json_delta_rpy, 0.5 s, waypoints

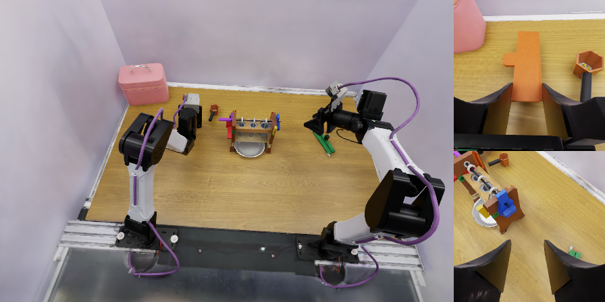R 397 -243 205, 62 69 -38, 75 -66 1, 51. L 521 222 55, 97 11 -21, 9 -99 -10, 43. Camera -171 36 843, 54 2 -84, 6 -100 2

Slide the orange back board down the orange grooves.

{"right": {"position": {"x": 0.1, "y": -0.1, "z": 0.1}, "grip": 0.60}, "left": {"position": {"x": -36.0, "y": -49.7, "z": 93.8}, "rotation": {"roll": 10.2, "pitch": -7.3, "yaw": -11.9}, "grip": 0.00}}
